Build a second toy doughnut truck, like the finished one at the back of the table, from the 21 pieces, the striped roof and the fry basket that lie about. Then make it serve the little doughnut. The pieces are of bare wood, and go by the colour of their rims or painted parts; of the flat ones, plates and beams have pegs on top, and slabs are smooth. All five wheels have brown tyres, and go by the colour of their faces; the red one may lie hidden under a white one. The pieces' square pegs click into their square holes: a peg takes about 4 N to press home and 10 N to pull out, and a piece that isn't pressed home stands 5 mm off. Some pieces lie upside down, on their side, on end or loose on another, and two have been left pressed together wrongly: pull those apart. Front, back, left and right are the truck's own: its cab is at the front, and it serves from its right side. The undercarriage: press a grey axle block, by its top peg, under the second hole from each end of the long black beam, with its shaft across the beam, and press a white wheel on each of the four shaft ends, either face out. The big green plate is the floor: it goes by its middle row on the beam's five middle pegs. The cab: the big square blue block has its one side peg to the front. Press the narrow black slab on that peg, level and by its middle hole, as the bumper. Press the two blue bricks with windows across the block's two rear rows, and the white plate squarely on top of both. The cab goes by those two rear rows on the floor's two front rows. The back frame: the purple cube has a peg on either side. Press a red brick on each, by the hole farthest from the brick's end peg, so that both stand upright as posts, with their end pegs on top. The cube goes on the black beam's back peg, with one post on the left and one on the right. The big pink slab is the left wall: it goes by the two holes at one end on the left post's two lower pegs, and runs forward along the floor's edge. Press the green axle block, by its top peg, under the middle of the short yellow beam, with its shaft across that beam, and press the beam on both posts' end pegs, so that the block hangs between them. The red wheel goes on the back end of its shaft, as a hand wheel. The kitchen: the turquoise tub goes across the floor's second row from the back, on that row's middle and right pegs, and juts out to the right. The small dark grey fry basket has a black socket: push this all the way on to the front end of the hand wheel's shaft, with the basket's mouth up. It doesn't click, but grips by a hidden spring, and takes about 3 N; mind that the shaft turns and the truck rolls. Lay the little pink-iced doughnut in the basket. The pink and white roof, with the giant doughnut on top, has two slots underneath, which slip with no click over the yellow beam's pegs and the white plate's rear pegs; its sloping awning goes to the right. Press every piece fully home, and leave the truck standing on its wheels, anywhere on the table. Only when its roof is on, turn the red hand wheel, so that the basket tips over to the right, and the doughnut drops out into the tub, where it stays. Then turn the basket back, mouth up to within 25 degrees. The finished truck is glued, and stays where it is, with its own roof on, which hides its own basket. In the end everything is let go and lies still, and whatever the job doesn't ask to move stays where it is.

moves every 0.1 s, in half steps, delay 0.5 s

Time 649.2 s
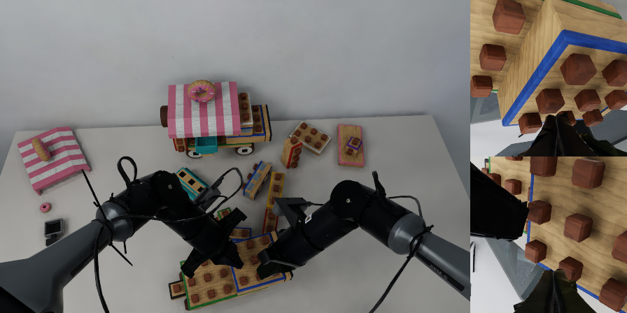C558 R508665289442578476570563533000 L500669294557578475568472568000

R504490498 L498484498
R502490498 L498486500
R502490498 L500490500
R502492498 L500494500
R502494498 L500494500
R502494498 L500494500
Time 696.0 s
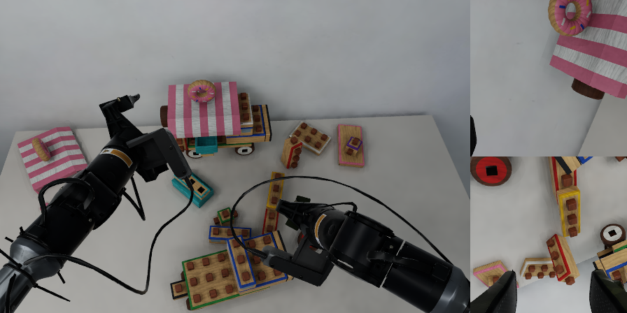C558 R532648311493585552408474529044 L459630350514546588543577453098

R498496496 L538576494463474472500
R498496496 L537578490461472474500
R498496498 L537578484461472476500
R498496498 L537578480461472478500
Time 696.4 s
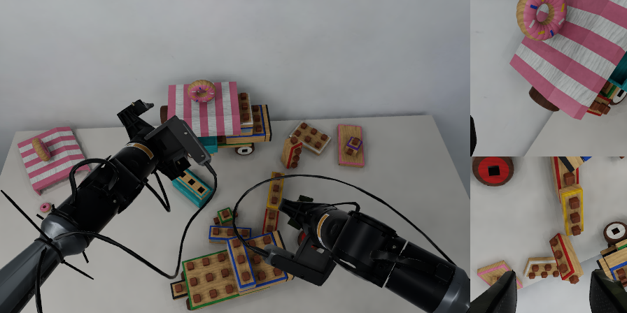C558 R532648311493585552408474530044 L465640352513558581562559448098

R498496496 L539578474461472480500
R496496496 L540578470459472482500
R496496496 L542578466459470484500
R498496496 L542578462459470486500
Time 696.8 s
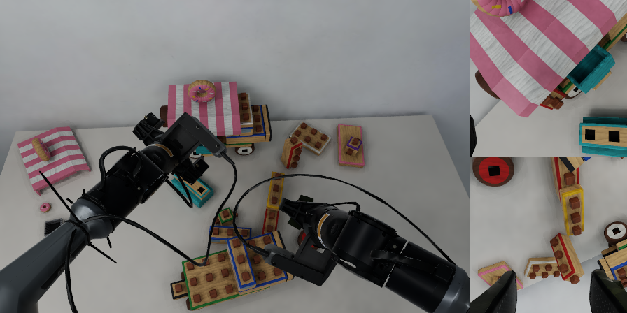C558 R532648311493585552408474531044 L471652350510572568578537449098

R498496496 L542576456459470488500
R496496496 L543576452458470490500
R496496496 L543572446458470492500
R498496496 L543572442458470494500
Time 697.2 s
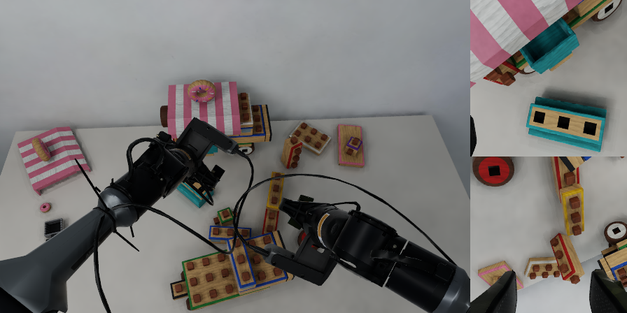C558 R533648311493585552408474531044 L477663346508584554588519457098

R498496496 L541568438458470496500
R496496496 L541566436458470496500
R496496496 L529548453470478498500
R498496496 L526540455474480501500
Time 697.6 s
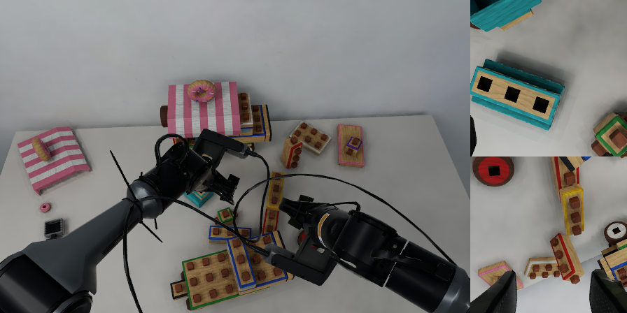C558 R533648311493585552408474531045 L483674338505593536595506469098

R498496496 L522536457476482501500
R496496496 L524536457476484501500
R496496496 L518530465480488501500
R498496496 L514528471484490503500
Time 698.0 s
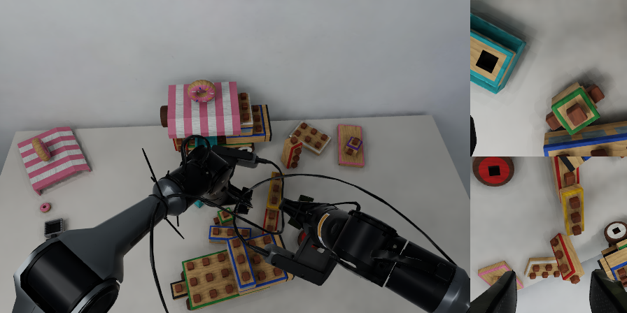C558 R533648311493585552408474531045 L489682330503598518599500483098

R498496496 L511528475488492503500
R496496496 L509528476488494501500
R496496496 L509526478488494501500
R498496496 L507524480490496501500
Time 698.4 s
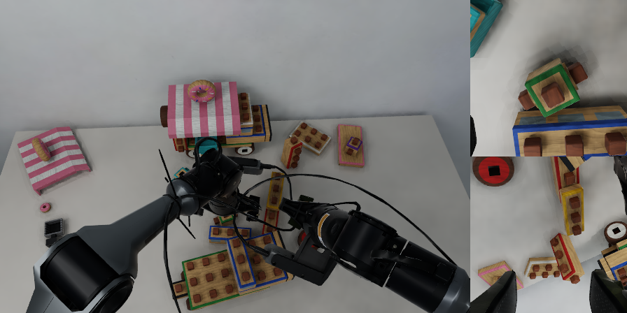C558 R533648311493585552408474531045 L492686325502600509600499490098

R498496496 L505524484492496502500
R496496496 L505526488494498502500
R496496496 L503526490
R498496496 L503522490
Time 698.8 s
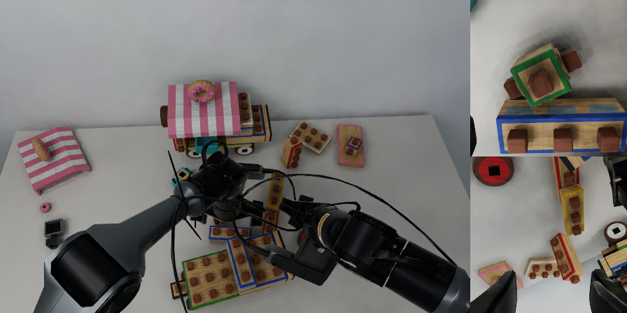C558 R533648311493585552408474531045 L493688323502600505600499494098

R498496496 L503518490
R496496496 L503516490
R496496496 L503516490
R498496496 L503516490
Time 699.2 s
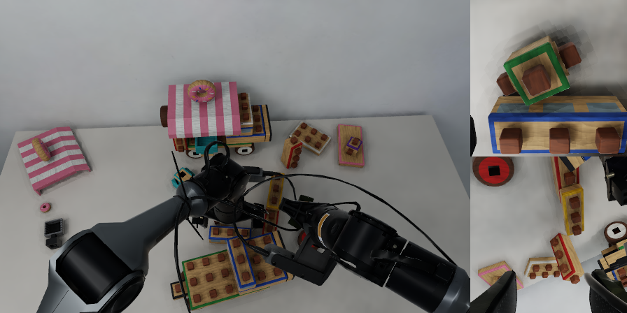C558 R533648311493585552408474531045 L494690322501600503600499495098

R496496496 L501516490
R496496496 L500514492
R498496496 L500510496
R498496496 L500506498
R496496496 L500506498
R496496496 L500506498
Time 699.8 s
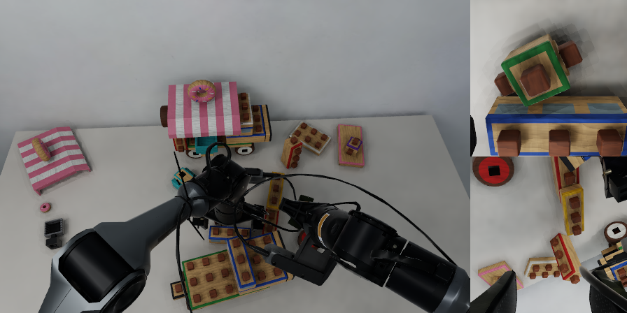C558 R533648311493585552408474531045 L494692321501600501600500495098

R496496496 L500506498
R498496496 L500506498
R498496496 L500506498
R498498498 L500504498
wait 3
L500494500
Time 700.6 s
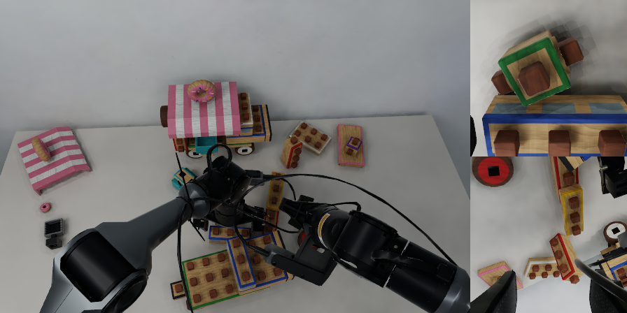C558 R532648311493585552409473531045 L494692321500600501600500495098

L498488500500500498500
L498490498499500486500
L498488496499500476500
L498494500501500478500
L498496508503500486500
L501500510504502494500
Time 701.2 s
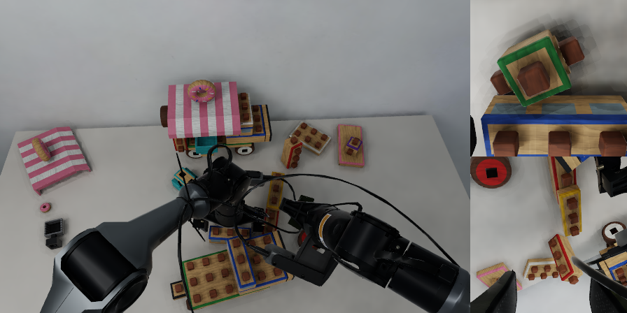C558 R532648311491585552409472531045 L494693320501600500600499496098

L504500508
L504504508504502502500
L504506506504502508500
L500512506503500512500
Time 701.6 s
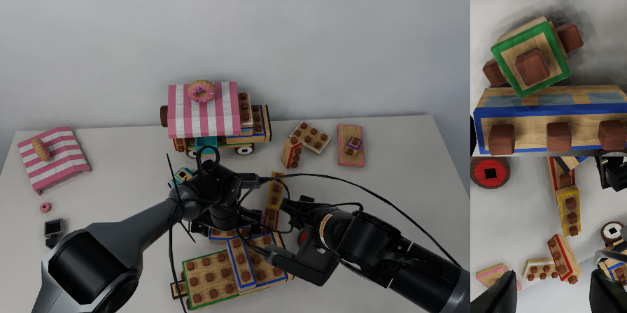C558 R532648311491585552409472531045 L494694319510600499599490497098

L500512506503500514500
L498510506501502512500
L496510506502502508500
L496504506
